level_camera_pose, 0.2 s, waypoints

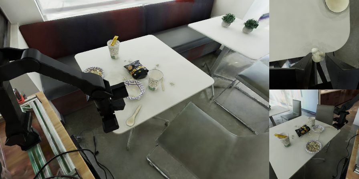R -101 575 314, 9 100 3, 35 0 -94, 21. Camera 622, 2 75 66, 100 -3 0
R475644328509600503535500406021

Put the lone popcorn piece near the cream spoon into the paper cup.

R475639328510599504536501407020
